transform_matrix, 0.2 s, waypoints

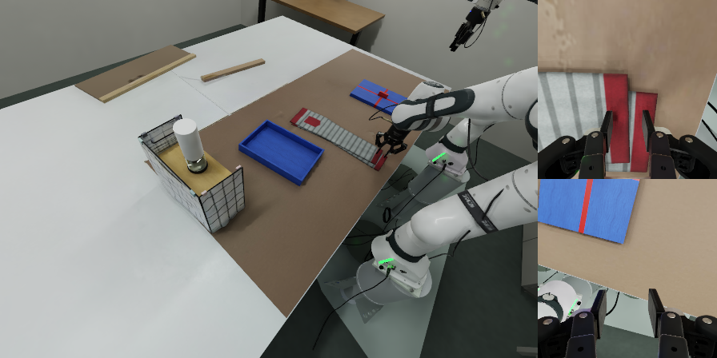R 311 -571 327, 0 0 -100, 34 -94 0, 40. L 262 52 26, -2 2 -100, -100 -9 2, 35. Camera 264 981 717, 32 -49 -81, -74 -66 11
right matrix: 0.939 0.343 0.001 0.311 0.343 -0.939 0.001 -0.571 0.001 0.000 -1.000 0.327; gripper: 0.040
left matrix: 0.091 -0.996 -0.021 0.262 -0.996 -0.092 0.019 0.052 -0.021 0.019 -1.000 0.026; gripper: 0.035

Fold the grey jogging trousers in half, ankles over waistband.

right matrix: 0.939 0.343 0.001 0.311 0.343 -0.939 0.001 -0.571 0.002 0.000 -1.000 0.328
left matrix: 0.117 -0.993 -0.002 0.265 -0.993 -0.117 0.000 0.048 0.000 0.002 -1.000 0.018
